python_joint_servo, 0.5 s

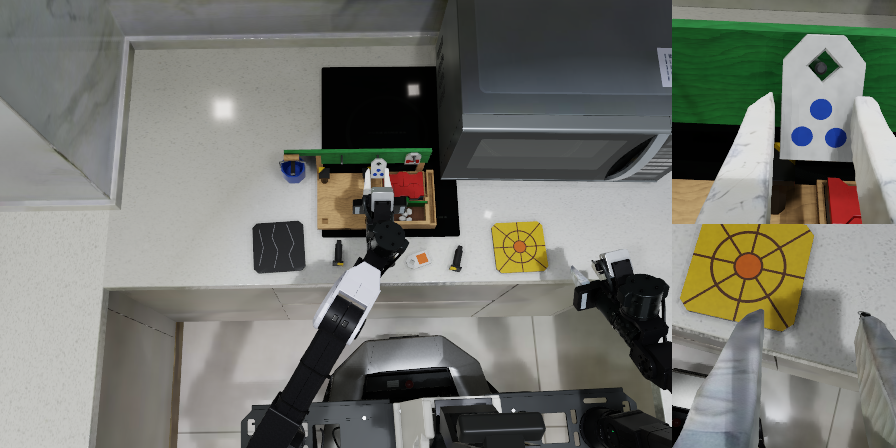R joints 10 81 -29 -12 1 -1, 302 -266 166, 76 16 -63, 20 -98 0, 40. L joints -32 143 -61 -76 30 -7, 524 119 118, 100 -2 -6, -2 -100 1, 31. Camera 59 219 1336, 28 -1 -96, -3 -100 0
right.servo_j([0.174, 1.419, -0.505, -0.215, 0.018, -0.015])
right.gripper.move(0.040)
left.servo_j([-0.560, 2.494, -1.073, -1.318, 0.528, -0.121])
left.gripper.move(0.031)

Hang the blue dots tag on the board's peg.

right.gripper.move(0.041)
left.servo_j([-0.550, 2.525, -1.136, -1.278, 0.525, -0.120])
left.gripper.move(0.000)
